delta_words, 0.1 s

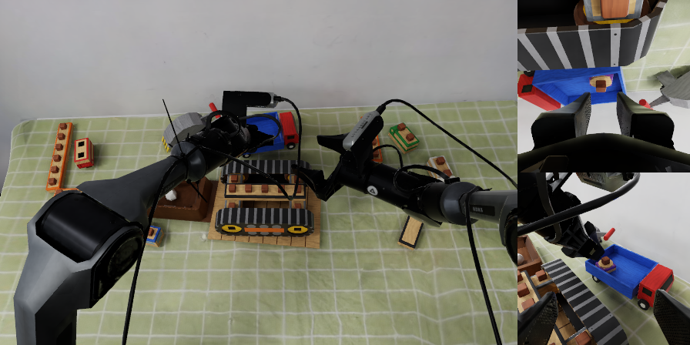R 67 585 410, -75 27 60, 62 0 78, 77. L -71 632 496, 4 77 63, -100 -2 9, 27. Camera 711, -4 84 54, 100 5 0

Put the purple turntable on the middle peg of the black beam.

R right 0 open 1 L right 3 down 14 away 13 cw 3 tipright 1 close 1
